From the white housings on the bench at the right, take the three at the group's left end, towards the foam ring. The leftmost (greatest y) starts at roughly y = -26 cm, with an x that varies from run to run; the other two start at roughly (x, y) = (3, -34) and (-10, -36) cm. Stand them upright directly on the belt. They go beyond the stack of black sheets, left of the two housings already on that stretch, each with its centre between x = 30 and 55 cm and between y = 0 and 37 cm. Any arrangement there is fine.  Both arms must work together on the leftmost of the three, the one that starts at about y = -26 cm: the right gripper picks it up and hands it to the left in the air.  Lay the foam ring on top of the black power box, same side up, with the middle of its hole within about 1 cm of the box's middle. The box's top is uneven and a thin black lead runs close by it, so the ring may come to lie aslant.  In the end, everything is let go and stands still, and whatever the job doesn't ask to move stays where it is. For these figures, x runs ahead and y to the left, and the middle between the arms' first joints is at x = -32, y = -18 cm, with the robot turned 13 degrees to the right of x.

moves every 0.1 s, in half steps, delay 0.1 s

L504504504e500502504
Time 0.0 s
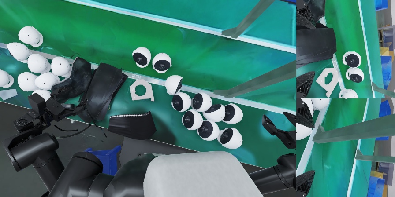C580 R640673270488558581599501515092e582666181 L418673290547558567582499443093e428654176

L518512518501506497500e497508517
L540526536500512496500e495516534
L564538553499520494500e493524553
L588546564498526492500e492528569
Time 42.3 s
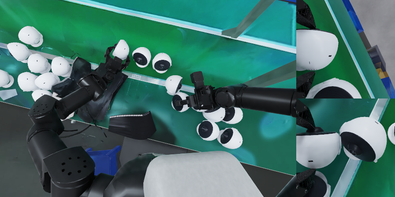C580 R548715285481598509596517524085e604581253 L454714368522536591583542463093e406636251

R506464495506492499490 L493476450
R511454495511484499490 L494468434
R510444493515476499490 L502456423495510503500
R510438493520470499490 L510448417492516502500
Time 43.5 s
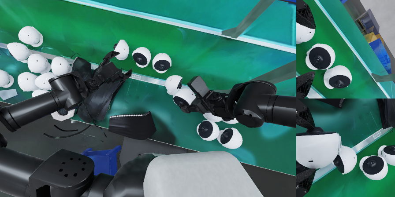C580 R544684287474592529568496574085e609558241 L471680335553551568558536427093e385602239

R432434547521464498490 L549424451490530503500
R429432551523466497490 L549424451491530504500
R427430555523466497490 L548424454491530504500
R426432553521466498490 L550424453488530504500
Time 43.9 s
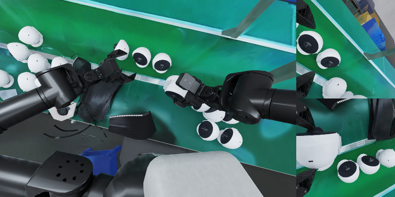C580 R531672295468588535547483587085e601551241 L482665324565557550540531414093e383594236

R427432555523466497490 L551424454490530503500
R425432555523466497490 L551422454491530504500
R428436549522466500490e481496507 L548430458490530503500
R436442546522466500490e493504508 L545434464492532502500
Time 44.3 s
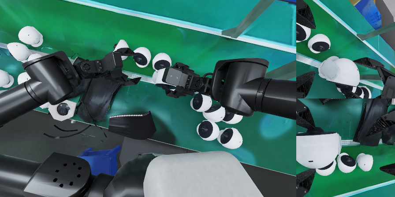C580 R517660305461584539524469592085e594547242 L491651314572563530519524405093e384593238

R453462530518472500490 L530456476492524502500
R466474521513478500490 L520468486494518501500
R482486509507490501490 L510486493496510502500
R491492504 L502496499
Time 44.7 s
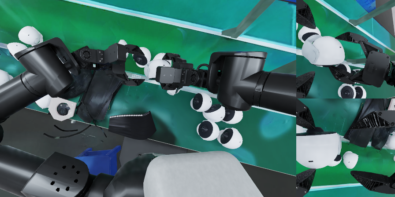C580 R510653311455580540508459591085e593548243 L497643309575565515503519402093e386596243

R493496499
R493496499 L499504498
R496496500 L499504498
R496496500 L499504498
R496498500 L498504496
R496496500 L496504497
R496496500 L497504499
R496496500 L499504498
R496496500
R496496500
R496498500
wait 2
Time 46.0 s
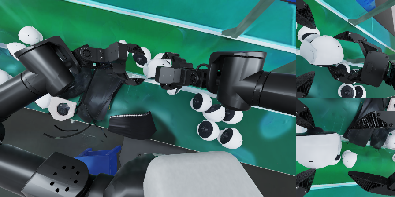C580 R509653311454579541508458590085e593547243 L497642309575565514502519402093e386597244

hold
R488490499
R479480499
R472470498
R470466499502498499490
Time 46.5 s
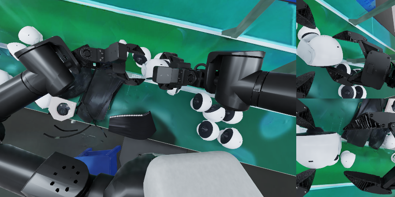C580 R506650310454579540508458591085e591547243 L497643309575565514502519402093e386597244

R467466496e494498501
R468466498e497502504
R469472496
R476480496
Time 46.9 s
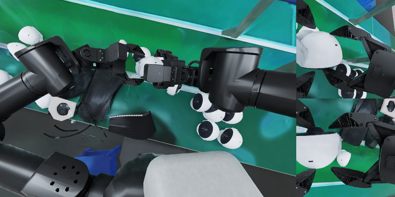C580 R500644310454579541507457590085e589545243 L497643309575565514502519402093e386597244

R488488499
R492488502
R496494502e510512506
R496496502e513516509
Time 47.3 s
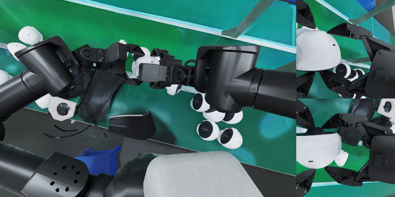C580 R498642309454579541506457590085e588545243 L497643309575565514502519402093e386597244

R496498500
hold
hold
hold
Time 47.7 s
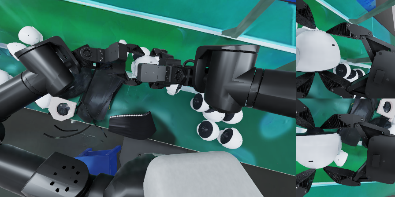C580 R497642309454579540506458590085e589547244 L497643309575565514502519402093e386597244

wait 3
L500500500500500500472
L500500500500500500472
L500500500500500500477
L499500498500500500479
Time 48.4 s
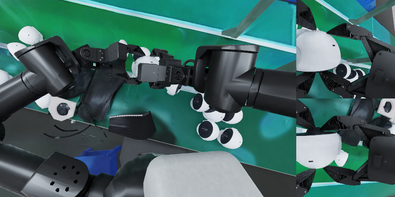C580 R497642309454579540506458590085e589547244 L497643309575565514502519402088e386597244

L499500498500500500479
L500500500500500500479
R501498502501500502514 L500500500
R501498502501500502508 L499500498
R501498502500500500506
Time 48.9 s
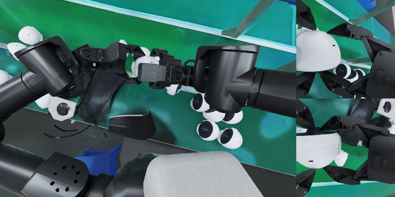C580 R497641309453579541507457590087e590547244 L497643309575565514502519402088e386597244

R501502497 L501498497
R504500496e511510504 L496492500
R507496492e516510501 L493488499
R522470478 L466466495
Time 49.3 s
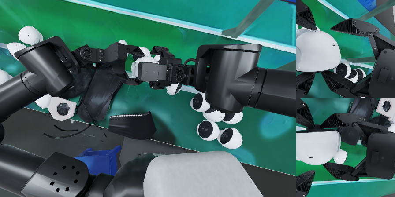C580 R497640309453578541507457590092e591547243 L497643309574565514502518402088e386596242

R538448463 L445444492
R537444466 L443442502
R528460471 L454454503
R517484480 L477472503
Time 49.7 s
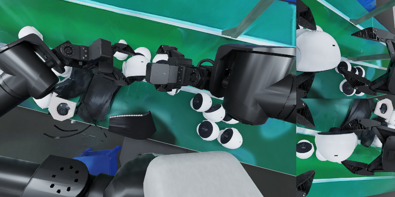C580 R503630305453578541507457590092e597544237 L488635306575565513502517402088e383589235

R508500489 L490486507
R504508491 L500492504
R505510493 L500492504
R505508493 L500492504
R505508493 L500492504
R504510494 L500492504
R504510494 L500494504
